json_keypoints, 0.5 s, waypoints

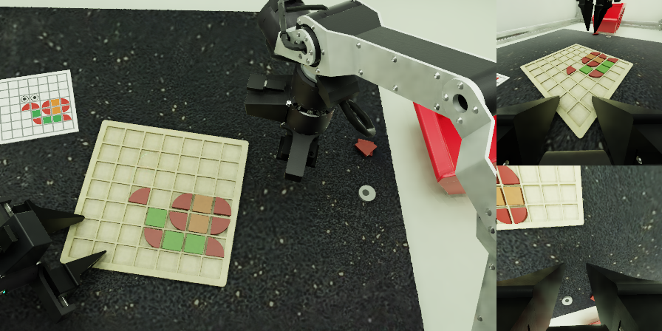R 351 -146 49, 3 -4 -100, 96 -28 4, 35. L 239 133 14, 47 -66 -58, -83 -55 -5, 53. Camera 9 3 691, 44 -11 -89, -5 -99 10
{"right": {"points": [348.1, -141.5, 169.1, 324.8, -138.7, 48.2, 377.7, -154.2, 50.3]}, "left": {"points": [182.0, 212.5, 83.9, 208.3, 112.8, 12.4, 269.5, 153.2, 16.2]}}

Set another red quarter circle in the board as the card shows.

{"right": {"points": [376.7, -253.2, 161.3, 351.6, -244.9, 41.0, 403.2, -264.7, 41.6]}, "left": {"points": [170.5, 218.3, 71.9, 192.8, 124.3, -7.9, 252.2, 165.5, -7.1]}}
